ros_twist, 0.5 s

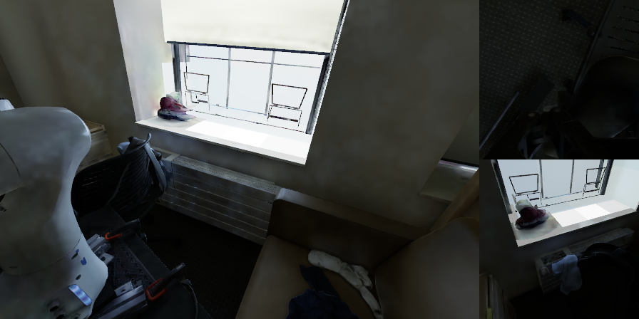R 20 518 -22, -2 -1 -100, 81 59 -2, 55. Camera 26 -420 498, 70 52 -48, 63 -78 7

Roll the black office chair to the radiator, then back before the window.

twist: {linear: {x: 0.028, y: -0.061, z: -0.003}, angular: {x: -0.01, y: 0.01, z: 0.17}}
gripper: {position: 0.014}
